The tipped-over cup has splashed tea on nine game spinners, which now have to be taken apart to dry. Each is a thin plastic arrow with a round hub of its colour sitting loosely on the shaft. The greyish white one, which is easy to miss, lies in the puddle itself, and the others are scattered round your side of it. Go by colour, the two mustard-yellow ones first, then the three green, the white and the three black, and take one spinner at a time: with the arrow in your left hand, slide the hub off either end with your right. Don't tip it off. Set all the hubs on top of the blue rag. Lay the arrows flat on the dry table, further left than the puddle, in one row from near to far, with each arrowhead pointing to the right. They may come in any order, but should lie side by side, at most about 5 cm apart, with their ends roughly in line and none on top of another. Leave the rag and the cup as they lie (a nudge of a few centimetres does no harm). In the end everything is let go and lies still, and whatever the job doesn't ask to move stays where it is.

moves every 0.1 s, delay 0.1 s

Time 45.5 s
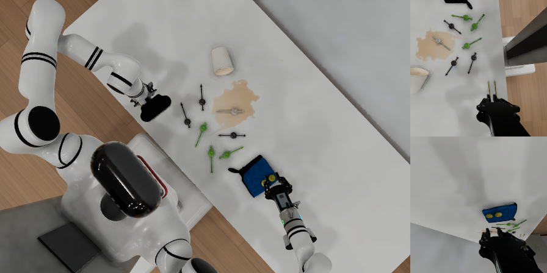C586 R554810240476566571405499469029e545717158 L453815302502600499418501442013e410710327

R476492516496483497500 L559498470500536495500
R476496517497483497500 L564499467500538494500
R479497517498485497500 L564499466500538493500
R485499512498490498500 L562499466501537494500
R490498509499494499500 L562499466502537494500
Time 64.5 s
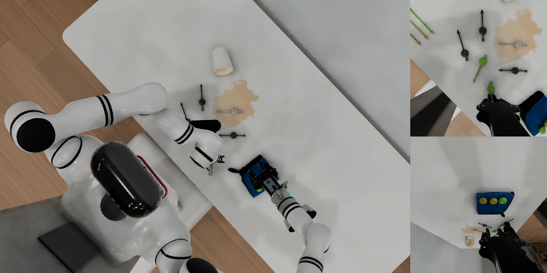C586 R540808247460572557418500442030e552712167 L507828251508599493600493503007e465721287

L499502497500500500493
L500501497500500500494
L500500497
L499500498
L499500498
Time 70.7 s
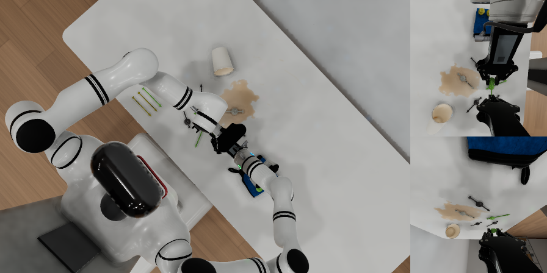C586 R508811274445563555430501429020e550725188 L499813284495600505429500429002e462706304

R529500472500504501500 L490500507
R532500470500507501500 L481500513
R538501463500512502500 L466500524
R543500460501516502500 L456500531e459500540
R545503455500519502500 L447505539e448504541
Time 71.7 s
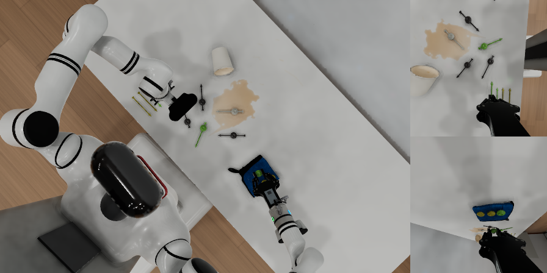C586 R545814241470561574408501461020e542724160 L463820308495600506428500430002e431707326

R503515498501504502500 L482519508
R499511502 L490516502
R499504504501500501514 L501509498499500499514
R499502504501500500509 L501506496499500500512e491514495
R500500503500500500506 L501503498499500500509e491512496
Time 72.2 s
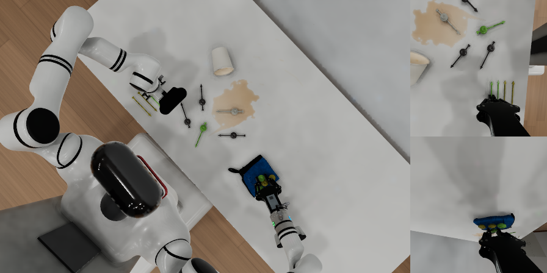C586 R548820238473560575406500466026e539730163 L457827312495600506429500429008e421714326

R499499503 L496503496
R500499502 L498501497
hold
L500501498
hold
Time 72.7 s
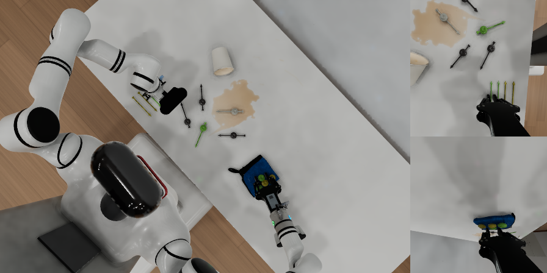C586 R547820239472560575406500466030e539729163 L457828311494600505429499429013e419716325

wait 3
R500495500 L500490500
R500489500 L500479500
R499480500500499499500 L505471497501495499500
R498473500499498499500 L508468493502489499500
R494476505495492497500 L518479478501477498500
R491481510492487495500 L525491467501466498500
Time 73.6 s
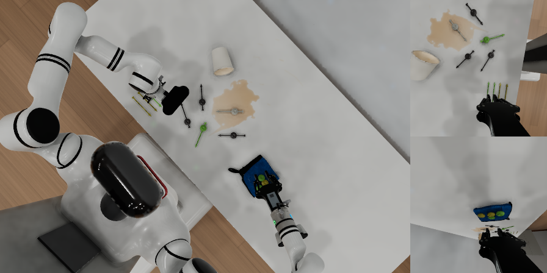C586 R546812240470561574407499463030e542722159 L459817308495600504441501419013e422713326

R490486517493484494500 L534498451500458497500
R490492519493484494500 L539500443501452497500
R493497514495489496500 L541500439500451497500
R497497511498493497500 L540500437499451497500
R499501502498497498500 L538501441499451497500
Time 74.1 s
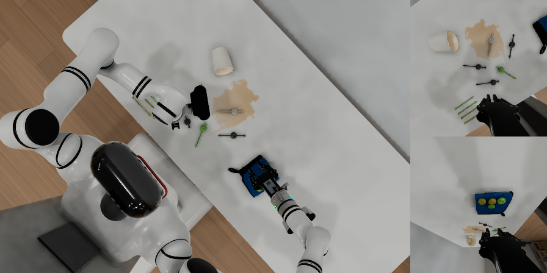C586 R540808247461571559417500444030e551712166 L477816285497600503526503403013e438724314

L535501442499451498500
L527500454499456499500e531502466
L519500464499462499500e524495477
L513499483500474498500
L507499492500485499500
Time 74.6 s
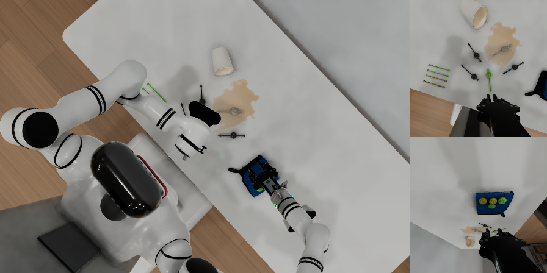C586 R540808247461572557418500443030e552712167 L491816263499600500588501453013e452730297

L502499499500493500500e504495501
Le503494504
L502499502
L502499502
L502499501
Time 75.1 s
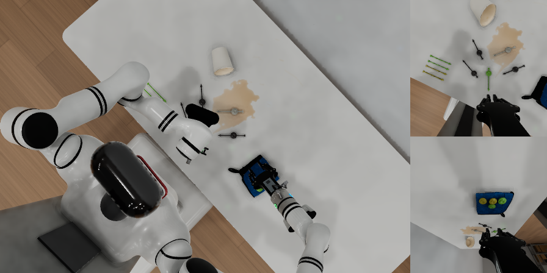C586 R540808247461572557418500443030e552712167 L492816262499600500592500462013e454729296

L501500501
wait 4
L502505505
L504509511
L507518519
L509524524e501494507
L506523519e503493505
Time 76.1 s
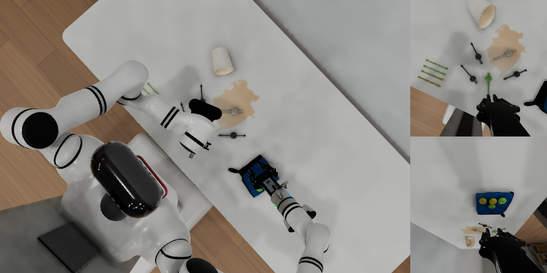C586 R540808247461572557418500443030e552712167 L494821267500600500592500461013e453729297

L506516512
L502512503500500499495
L500510499500500500495
L499507497e505496499
L500504498e506493501
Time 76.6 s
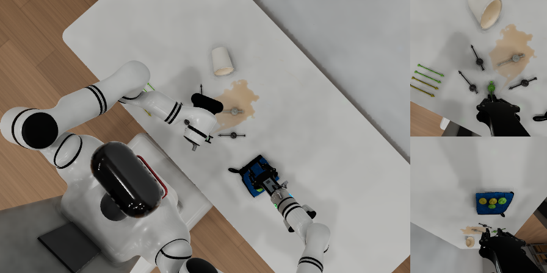C586 R540808247461572557418500443030e552712167 L496829272500600501592500462007e454728298

L501500498499500500493
L501500498499500499494
hold
hold
hold
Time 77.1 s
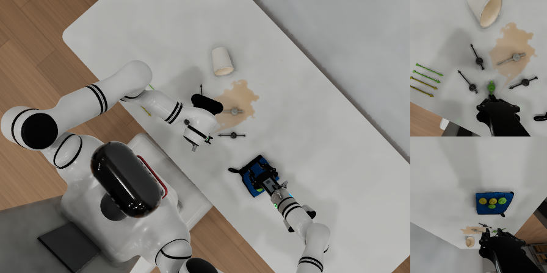C586 R540808247461572557418500443030e552712167 L496829272500600500592500462002e455726298

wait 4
L500495500
L500490500
L500479502500503501499
L501471503500506501499
L503472507501518500499e509474513
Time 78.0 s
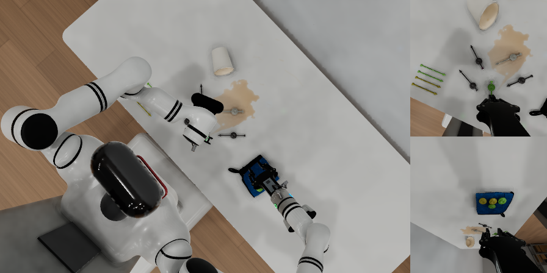C586 R540808247461572557418500443030e552712167 L496823271500600499591500459002e455724300

L504477511501528500499e509473513
R498499502500500500508 L509485515501538499499
R497499503500500500508 L509492517500546499499
R490498510501498501506 L508497516500549500499
R483498516501497501500 L508499517500549500499
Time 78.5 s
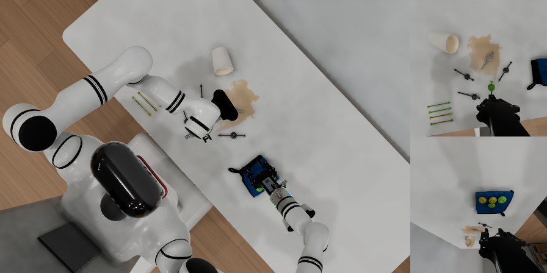C586 R539807248460572557418500443036e552712168 L498816277499600500546500411002e458714305

R470496527502495501500 L507499514500549499499
R462496534502493501500 L506499513500548499499e503488503
R459496538503492502500 L505499509500547500499e504489502
R459496539503492501500 L506498505500546500499
R462499535502493501500 L503499502500536500499
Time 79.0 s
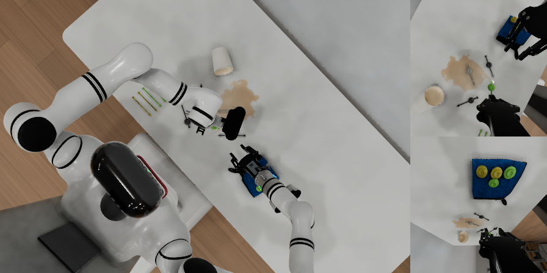C586 R524807261454570554423499436037e554714177 L500816283500600500457500410002e459710307

R466500532502493501500 L501499501500526500499
R474504525502495501500 L501499501500514500499
R478506520502497501500 L500499500500506500499
R484506512 L500500500
R489504509e499502512
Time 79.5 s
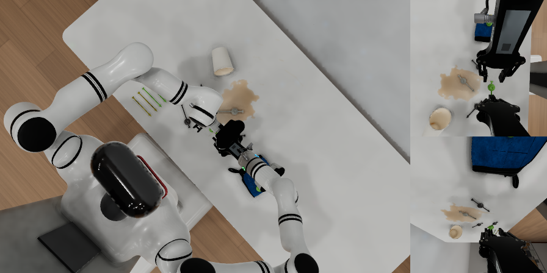C586 R511808273449568552429500430037e553718188 L501816283499600500429500429002e459709307

R495502505e500499508
R498499504
hold
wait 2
R497503503
R495506505
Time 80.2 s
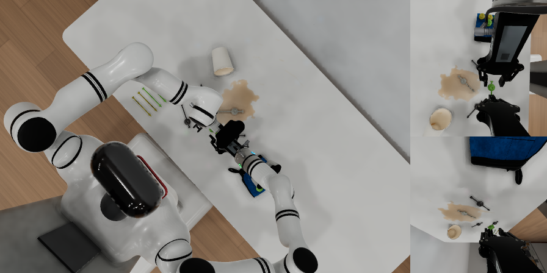C586 R509809275449568552429500430037e553718191 L501816283500600500429500430002e459709307

R492510508
R491512510
R492509507
R495505504
R498503501500499500476
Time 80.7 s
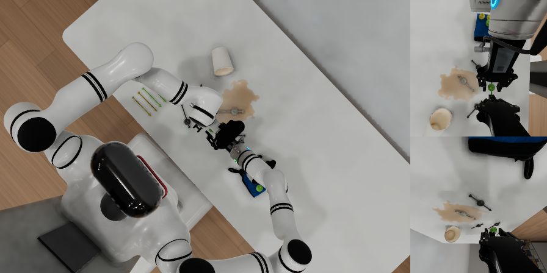C586 R505813279448568552429500430037e551722195 L501816283499600500429500430002e459709307

R500502500500499499476
R499500500500500500484
R500500500500500500494
R501501499500500500494
R501500499500500500494
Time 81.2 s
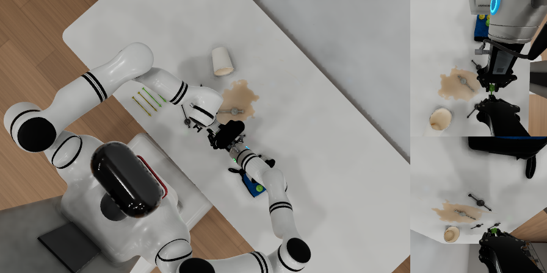C586 R505814279448568552429500429020e551722195 L501816283500600500429500430002e459709307

R500500499499500500504
hold
hold
hold
hold
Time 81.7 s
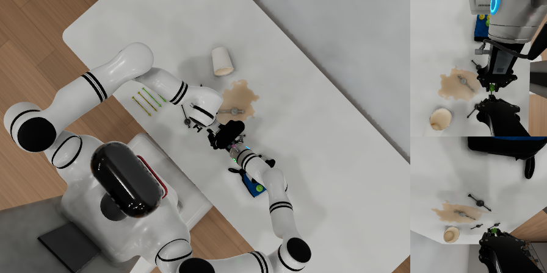C586 R505814279448568552429499430020e551722195 L501816283500600500429500430002e459709307

R503500498
R505500495
R512499488
R517499482
R524500478
R527501476500502501500 L498500501
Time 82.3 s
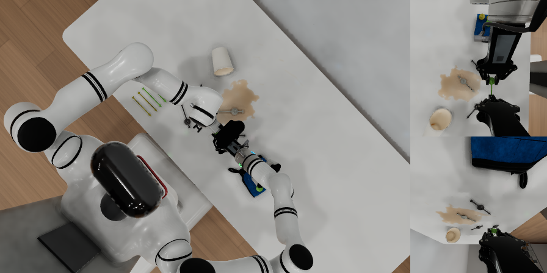C586 R510813274448568552430500429020e551721191 L501816283500600500429500430002e459709307

R535501473500506501500 L493500506500494500499
R539501469499509501500 L488500511500487500499
R545502465500513501500 L481500519501473499499
R548502463500517501500 L476499522500461499499
R549503460500519502500 L473499526500451500499
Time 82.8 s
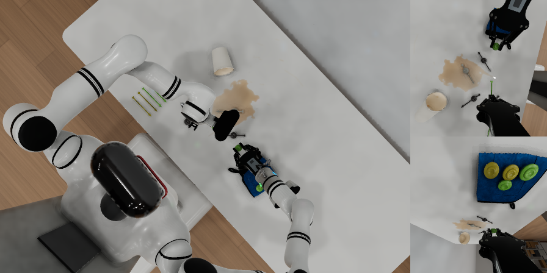C586 R529813261455567559421502439020e551721177 L495816287500600500452500412002e454709312

R549501461501519502500 L473500528501444500499
R542506464500517502500 L471500528501443500499
R535510469500514502500 L470500527500443500499
R522513481500509502500 L470500528500443500499
R512516490500506502500 L470500528501443500499
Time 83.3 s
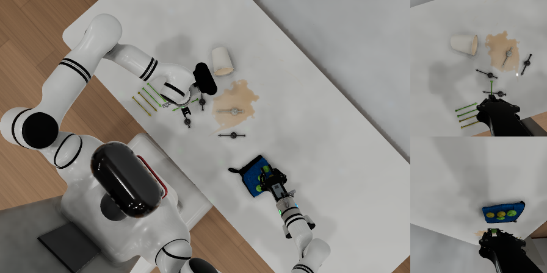C586 R552815245472566570407501462020e546722165 L481816298500600499551499414002e439710322

R502512498501503502500 L469500528501443501499
R499509501 L468500527500443501499
R497504504501500501514 L472503524500442500499
R498501503501500500509 L475505521501442500499
R499499503501500500506 L483512513500446501499
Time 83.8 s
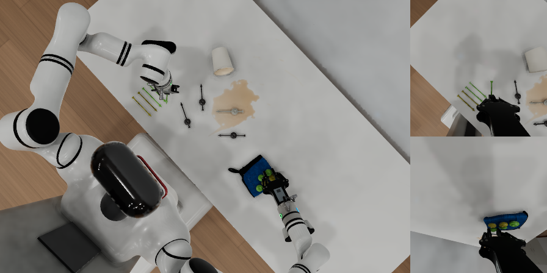C586 R554820243474565571406500466026e544727167 L468816310501600500600499504002e422713326

L489519507500449501499
L495522502500460500499
L497522498499472500499
L500518498499485500499
L501515498500495500499
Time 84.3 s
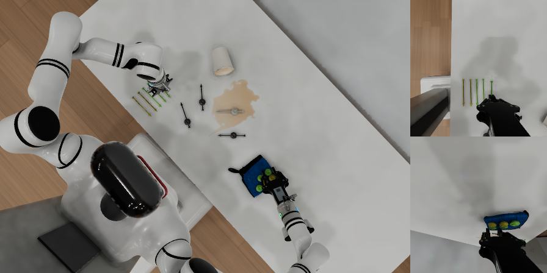C586 R553820243474565572406500466029e544727167 L463825313500600500573500569002e416721323

L501509499500499499514
L500505499500500499512
L500502501500500500509e502498501
Le503497502
L502500501
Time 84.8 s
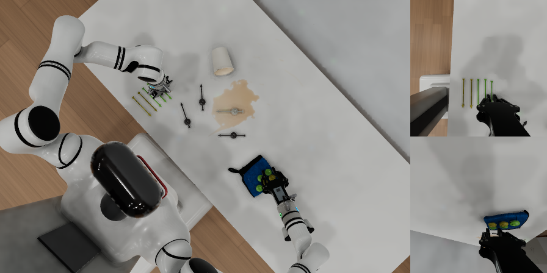C586 R553820243474565572406500466029e544727167 L463828312500600500571501570013e416723322

L501500502
L500500502
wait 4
R500495500 L500490500
R500490500 L500479500
R499481498499499500500 L505472499500506500500
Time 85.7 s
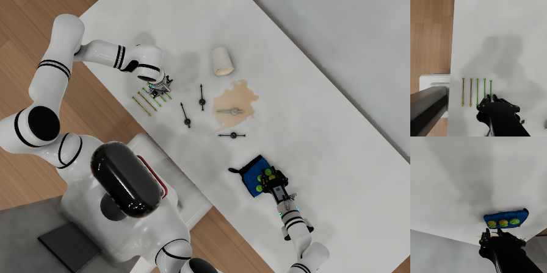C586 R553819244474564572406500466029e544725166 L464826312500600500571500571013e417721323

R498474497498498499500 L509470497500511500500
R491475499497493497500 L522480491500525499500
R485482500496489497500 L532491487501536498500
R480489505495486497500 L544498480501545497500
R478495507495485496500 L551499475500552497500
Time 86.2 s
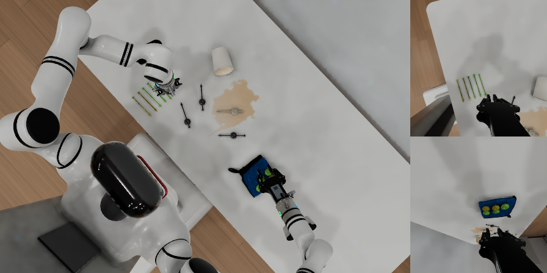C586 R547809245467567566410499456029e548716163 L473817310501600501593499536013e425715324

R483497507496488496500 L554499473501554497500
R489499505497491497500 L553499473502553497500
R496500502499495498500 L551499472502554498500
L549499473502553498500
L539500477503553497500
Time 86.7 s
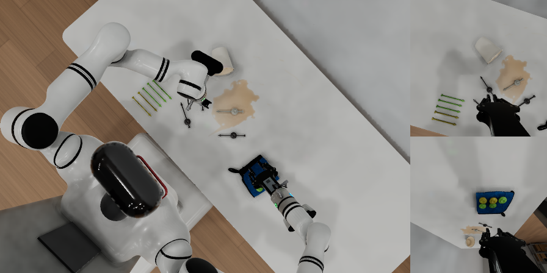C586 R540807248460572557418500443029e552711168 L498817300506600501581496441013e447713316

L529501481503553497500
L515501489503547498500
L507500493503540498500e506493497
L501501497503527499500e503493500
L502498498502516499500
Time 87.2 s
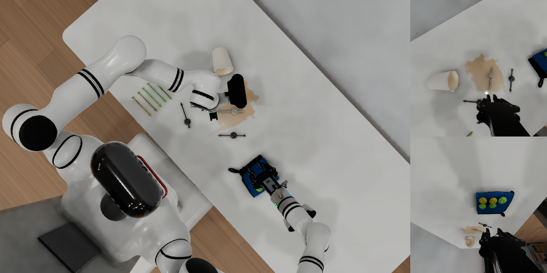C586 R540808248460572557418500443029e552711168 L508817294510600500510499401013e455711310

L501499499501508500500
hold
hold
L499500497
L499500497
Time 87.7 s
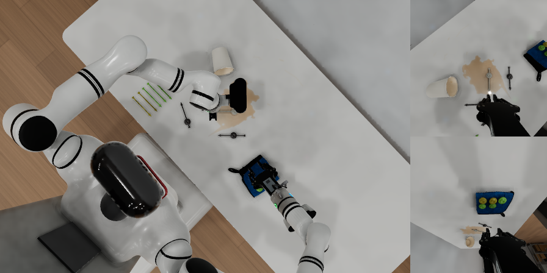C586 R540808247460572557418500443029e552711168 L509817294510599500500500400013e455710310

L500500498
hold
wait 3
L505505500
L510509500
L519517498
